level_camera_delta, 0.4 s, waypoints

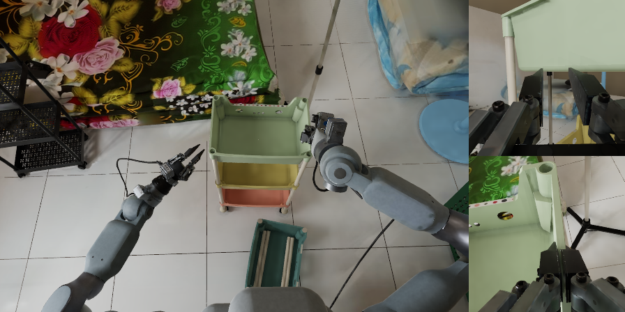R 212 908 525, -8 66 74, 99 16 -4, 3. L -135 976 481, 73 -31 61, 64 0 -77, 24. Camera 1532, -2 91 42, 100 2 0

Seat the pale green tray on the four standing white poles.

R500500500500500500497 L502498454500509500501
